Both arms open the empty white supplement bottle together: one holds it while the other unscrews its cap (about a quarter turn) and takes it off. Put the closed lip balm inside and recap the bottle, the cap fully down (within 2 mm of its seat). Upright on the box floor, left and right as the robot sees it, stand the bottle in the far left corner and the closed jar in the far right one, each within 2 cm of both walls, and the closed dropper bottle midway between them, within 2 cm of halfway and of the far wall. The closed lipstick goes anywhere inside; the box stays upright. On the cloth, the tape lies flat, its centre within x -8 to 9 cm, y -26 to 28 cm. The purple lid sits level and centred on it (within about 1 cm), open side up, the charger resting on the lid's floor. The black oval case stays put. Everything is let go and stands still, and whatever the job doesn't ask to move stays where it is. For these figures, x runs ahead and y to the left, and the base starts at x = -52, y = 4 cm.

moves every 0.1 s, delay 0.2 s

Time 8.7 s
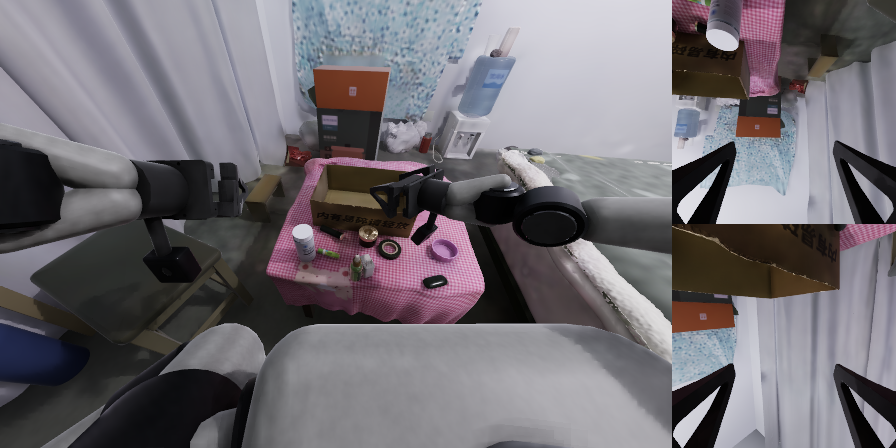C546 R531564338442530576420497440089e620514250 L456547312504561579400503502089e420563219

R494496484503495500500e498494492
R495497486502496500500e498495492
R496498488502497500500e499496493
R497497490502497500500e499497494
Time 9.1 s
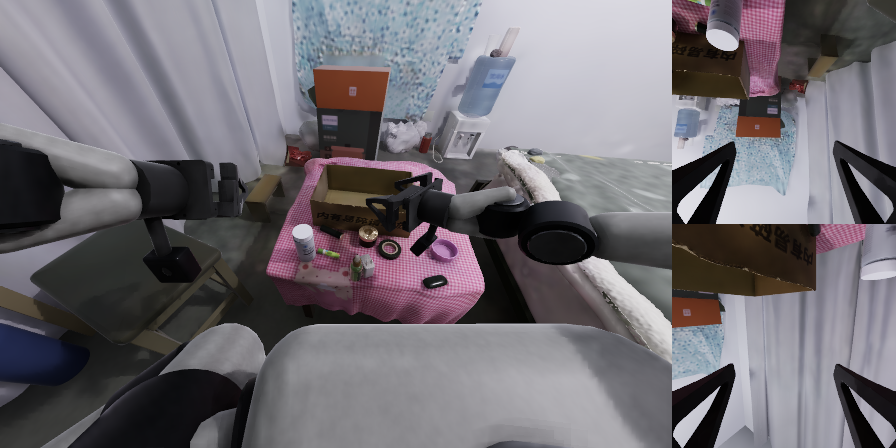C546 R528564331437528572424499435089e620512247 L456547312504561579400503502089e420563219

R498498492e499497495
R499498495e499497497
R500498498e499498498
R500497500
